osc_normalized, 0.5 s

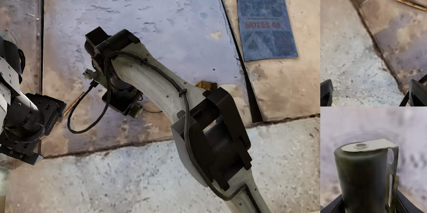R 403 88 40, -1 5 -100, 77 -64 -4, 44. L 292 247 167, 0 0 -100, 90 -43 0, 79. Camera 99 34 707, 40 -4 -92, -11 -99 0

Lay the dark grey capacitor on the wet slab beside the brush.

[0.001, -0.002, -0.006, 0.000, 0.000, 0.000, 1.00, -0.002, 0.002, -0.001, 0.000, 0.000, 0.000, -0.63]
